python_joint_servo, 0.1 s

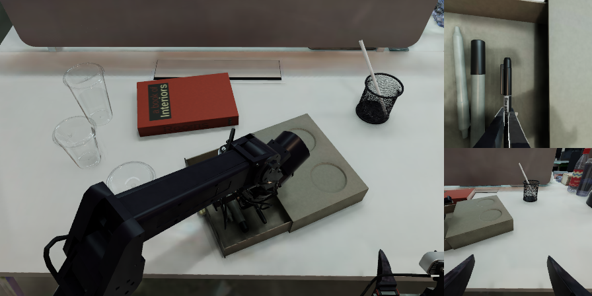R joints 2 2 0 -10 1 2, 240 -296 108, 97 3 -23, 2 -100 -4, 87. L joints -47 137 119 -56 -22 -70, 407 -36 35, 42 8 -90, 42 -90 12, 9. Camera -1 2 698, 62 3 -78, 2 -100 -1
right.servo_j([0.028, 0.031, 0.006, -0.178, 0.019, 0.028])
right.gripper.move(0.087)
left.servo_j([-0.820, 2.398, 2.080, -0.980, -0.379, -1.218])
left.gripper.move(0.009)

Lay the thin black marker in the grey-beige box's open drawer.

left.servo_j([-0.815, 2.413, 2.070, -0.958, -0.378, -1.201])
left.gripper.move(0.000)
